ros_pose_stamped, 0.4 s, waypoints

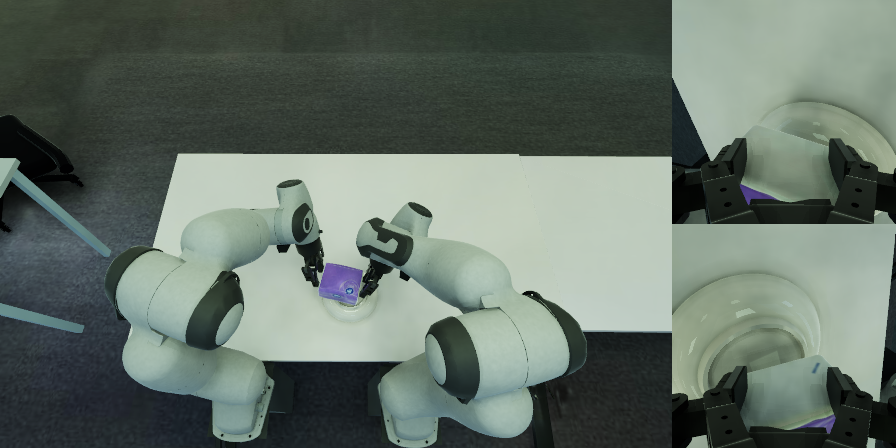R 273 -111 105, -34 38 -86, -88 19 43, 56. L 304 33 106, -46 -21 -86, 88 -19 -42, 56. Camera -88 -39 1172, 48 2 -88, 3 -100 0
right_pose: {position: {x: 0.2735, y: -0.1114, z: 0.1051}, orientation: {x: 0.581, y: -0.770, z: -0.261, w: 0.022}}
right_gripper: {position: 0.0557}
left_pose: {position: {x: 0.3039, y: 0.0326, z: 0.1064}, orientation: {x: -0.730, y: -0.631, z: 0.252, w: 0.072}}
left_gripper: {position: 0.0560}

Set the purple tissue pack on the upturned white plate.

right_pose: {position: {x: 0.2689, y: -0.1255, z: 0.1079}, orientation: {x: 0.568, y: -0.779, z: -0.265, w: 0.011}}
right_gripper: {position: 0.0558}
left_pose: {position: {x: 0.3021, y: 0.0073, z: 0.1075}, orientation: {x: -0.736, y: -0.624, z: 0.252, w: 0.074}}
left_gripper: {position: 0.0562}
